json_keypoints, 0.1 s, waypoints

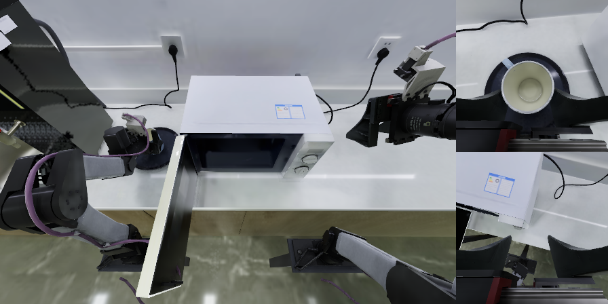R 238 -328 341, 75 21 -63, 26 -97 -2, 86. L 417 348 61, 91 -11 -40, -12 -99 0, 79. Camera -48 12 668, 56 0 -83, 0 -100 0
{"right": {"points": [148.8, -352.6, 417.3, 224.8, -276.3, 342.3, 251.9, -378.7, 340.6]}, "left": {"points": [308.1, 361.6, 108.9, 411.1, 298.8, 60.7, 423.4, 397.1, 60.9]}}

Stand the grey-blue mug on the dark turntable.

{"right": {"points": [149.3, -353.3, 417.7, 224.2, -276.2, 342.1, 252.5, -379.4, 340.7]}, "left": {"points": [308.5, 362.1, 111.1, 411.1, 295.5, 63.2, 424.3, 401.7, 63.2]}}
